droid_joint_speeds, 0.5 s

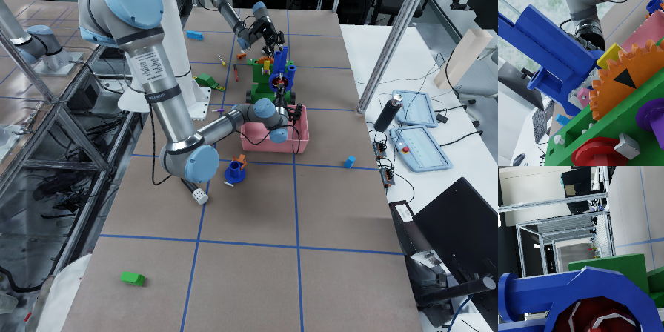R joints 42 -65 89 -152 244 308, 513 -102 210, 3 100 1, -15 1 -99, 20. L joints -39 -110 -85 -188 -103 31, 505 146 234, 37 -86 -34, -65 1 -76, 45. Camera 420 -1132 1012, -3 57 -82, 100 5 0

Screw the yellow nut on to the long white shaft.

[0.00, 0.00, 0.00, 0.00, 0.00, -0.02, 0.61, 0.00, 0.00, 0.00, 0.00, 0.00, 0.00, 0.48]
